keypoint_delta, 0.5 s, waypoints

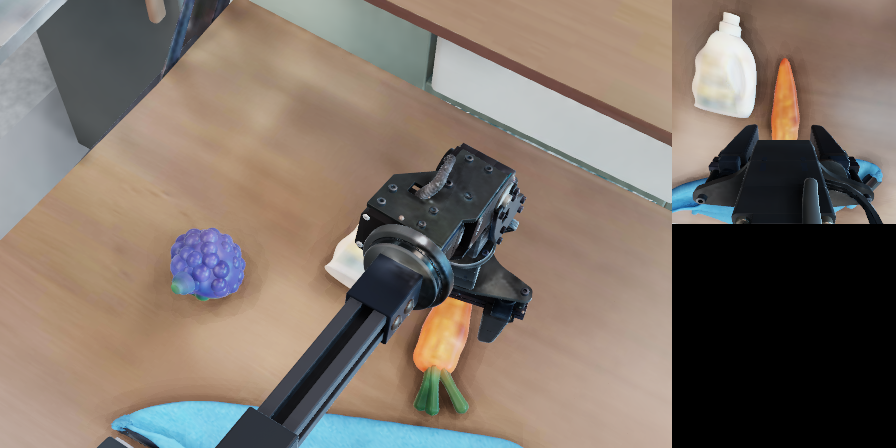R 76 640 307, -1 100 -1, 94 0 -34, 53. Camera 698, 0 86 50, 100 0 0

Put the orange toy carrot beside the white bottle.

R499538492496500502504500499
